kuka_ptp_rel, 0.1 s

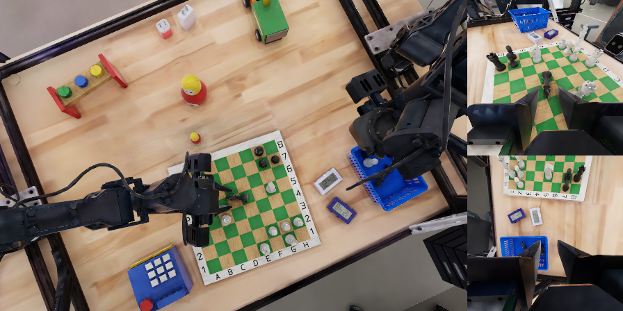R joints 32 72 60 -63 -1 31, -134 -250 151, -14 22 -97, 99 2 -13, 27. L joints -12 107 41 27 11 8, -126 40 34, -35 -71 -61, -90 44 0, 31. Camera -115 16 704, 10 -5 -99, -42 -91 0

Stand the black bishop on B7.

R: GRIP(26.7)
L: PTP_REL {A1 -0.12, A2 0.62, A3 0.43, A4 0.20, A5 -0.07, A6 -0.06}
L: GRIP(29.7)
